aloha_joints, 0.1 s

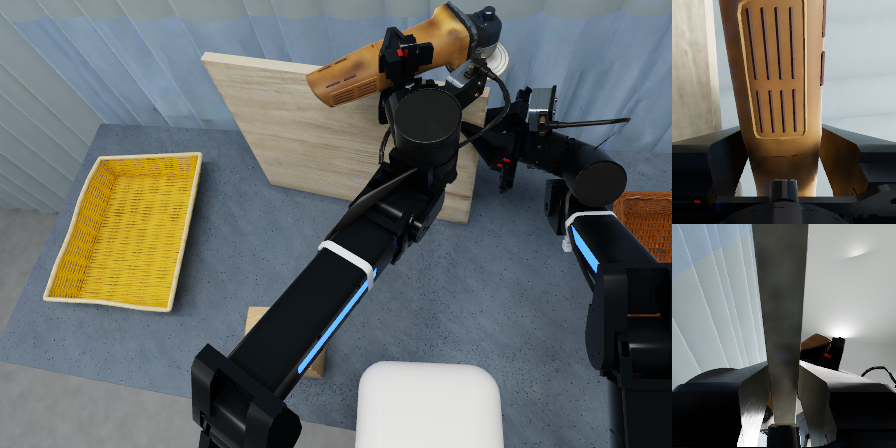R joints 2 157 120 92 -66 51, 576 -78 309, 24 91 34, -97 24 2, 17. L joints -32 128 117 13 -44 95, 602 18 426, 98 22 1, 1 -9 100, 49. Camera 139 -18 881, 43 18 -88, 6 -98 -17
[-0.559, 2.230, 2.041, 0.233, -0.776, 1.663, 0.58, 0.027, 2.745, 2.089, 1.604, -1.144, 0.888, 0.21]

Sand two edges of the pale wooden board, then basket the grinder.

[-0.559, 2.219, 2.048, 0.227, -0.765, 1.657, 0.07, 0.025, 2.744, 2.089, 1.609, -1.137, 0.886, 0.00]
